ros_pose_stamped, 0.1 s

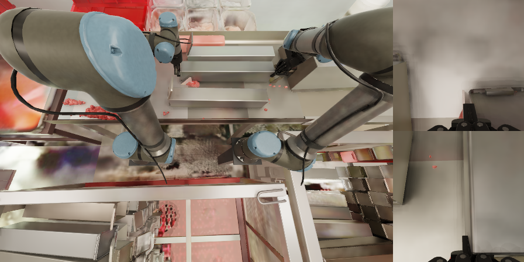R 492 -514 75, -1 46 -89, 100 0 -2, 4. L 482 105 93, 0 0 -100, 100 -1 0, 0. Camera -112 -1 768, 30 -1 -95, -1 -100 1
right_pose: {position: {x: 0.4919, y: -0.5144, z: 0.0751}, orientation: {x: -0.690, y: -0.684, z: -0.163, w: 0.173}}
right_gripper: {position: 0.0042}
left_pose: {position: {x: 0.4819, y: 0.1053, z: 0.0929}, orientation: {x: -0.710, y: -0.704, z: 0.000, w: 0.002}}
left_gripper: {position: 0.0000}

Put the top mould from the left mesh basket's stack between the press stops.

right_pose: {position: {x: 0.4935, y: -0.5236, z: 0.0719}, orientation: {x: -0.690, y: -0.686, z: -0.159, w: 0.164}}
right_gripper: {position: 0.0000}
left_pose: {position: {x: 0.5135, y: 0.1079, z: 0.0915}, orientation: {x: -0.711, y: -0.703, z: 0.022, w: -0.020}}
